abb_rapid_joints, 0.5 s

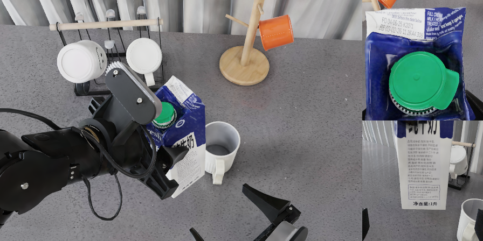R joints 41 64 -27 -2 -22 3, 262 -69 193, 75 64 -14, 65 -76 0, 99. L joints -33 88 -93 -17 50 22, 342 20 278, 52 -59 -62, -75 -66 -1, 65. Camera 112 -10 683, 53 1 -85, 3 -100 0
T_ROB_R: MoveAbsJ [40.6,64.5,-27.5,-1.8,-22.5,3.1], vmax, fine, tool0;
T_ROB_R: g_MoveTo 99.1;
T_ROB_L: MoveAbsJ [-32.8,88.1,-93.0,-16.9,50.2,21.6], vmax, fine, tool0;
T_ROB_L: g_MoveTo 64.6;

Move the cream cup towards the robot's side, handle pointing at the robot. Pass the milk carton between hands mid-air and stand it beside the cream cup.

T_ROB_R: MoveAbsJ [40.5,82.6,-45.4,-1.5,-18.1,3.0], vmax, fine, tool0;
T_ROB_R: g_MoveTo 99.6;
T_ROB_L: g_MoveTo 24.3;
